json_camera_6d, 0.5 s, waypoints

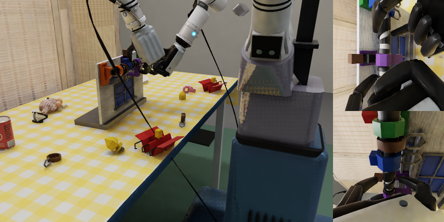R -78 -181 1028, -99 -11 4, -9 92 37, 36, tips -7 71 134, -6 129 141, -14 89 85, -32 88 81, -51 93 79. L -103 -152 959, -54 46 71, 67 74 2, 38, tips 13 66 135, 15 126 141, 20 86 84, 37 87 77, 55 94 72. Camera 391, 0 -93 -35
{"right": {"position": [-0.078, -0.181, 1.028], "rotation": [0.082, -0.363, 0.928, -0.088, 0.925, 0.370], "gripper": 0.036, "thumb": [-0.007, 0.071, 0.134], "index": [-0.006, 0.129, 0.141], "middle": [-0.014, 0.089, 0.085], "ring": [-0.032, 0.088, 0.081], "little": [-0.051, 0.093, 0.079]}, "left": {"position": [-0.103, -0.152, 0.959], "rotation": [0.514, -0.484, 0.708, 0.667, 0.745, 0.025], "gripper": 0.038, "thumb": [0.013, 0.066, 0.135], "index": [0.015, 0.126, 0.141], "middle": [0.020, 0.086, 0.084], "ring": [0.037, 0.087, 0.077], "little": [0.055, 0.094, 0.072]}}

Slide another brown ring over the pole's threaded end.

{"right": {"position": [-0.080, -0.184, 1.036], "rotation": [0.102, -0.367, 0.925, -0.089, 0.922, 0.376], "gripper": 0.044, "thumb": [-0.007, 0.071, 0.134], "index": [-0.006, 0.128, 0.141], "middle": [-0.014, 0.089, 0.085], "ring": [-0.032, 0.088, 0.081], "little": [-0.051, 0.093, 0.079]}, "left": {"position": [-0.109, -0.155, 0.961], "rotation": [0.514, -0.484, 0.708, 0.655, 0.754, 0.040], "gripper": 0.044, "thumb": [0.013, 0.066, 0.134], "index": [0.015, 0.125, 0.141], "middle": [0.020, 0.086, 0.084], "ring": [0.037, 0.087, 0.077], "little": [0.056, 0.094, 0.073]}}
